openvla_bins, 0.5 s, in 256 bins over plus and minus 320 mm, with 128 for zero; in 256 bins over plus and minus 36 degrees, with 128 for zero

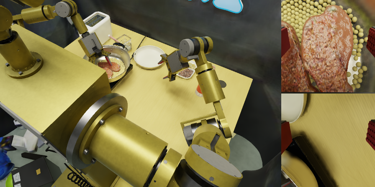R 118 -125 992, -34 15 93, 33 94 -3, 77. L -202 -137 1032, 39 79 47, -69 59 -43, 79. Camera 863, 0 -58 -81

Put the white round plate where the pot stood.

128 128 128 128 128 128 241 126 121 121 128 128 128 249
